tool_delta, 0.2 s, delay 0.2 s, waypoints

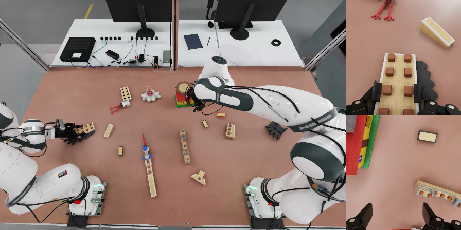R 106 809 462, -25 96 -8, 46 4 -89, 83. L -672 1027 382, 64 70 32, 51 -7 -86, 71. Camera 1046, -1 90 44, 100 1 0

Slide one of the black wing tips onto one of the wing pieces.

R500500499500500500501 L500488505503503504460
